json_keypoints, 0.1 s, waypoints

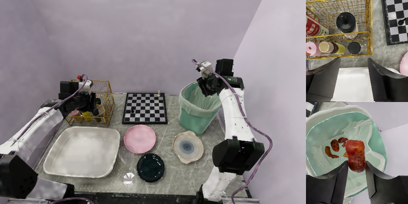R 477 -350 325, 79 7 -61, 38 -84 39, 35. L 414 292 233, 79 -2 -61, -9 -99 -9, 57. Camera -99 -64 803, 70 0 -71, 3 -100 2
{"right": {"points": [382.0, -357.7, 398.9, 466.2, -326.7, 314.6, 486.8, -372.7, 336.1]}, "left": {"points": [319.6, 294.1, 307.0, 410.9, 254.2, 229.9, 417.6, 330.1, 236.6]}}

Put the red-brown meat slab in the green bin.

{"right": {"points": [381.9, -358.8, 408.6, 464.4, -316.8, 321.6, 494.1, -386.9, 356.1]}, "left": {"points": [319.7, 293.8, 306.8, 410.7, 253.6, 229.4, 417.8, 330.2, 236.5]}}
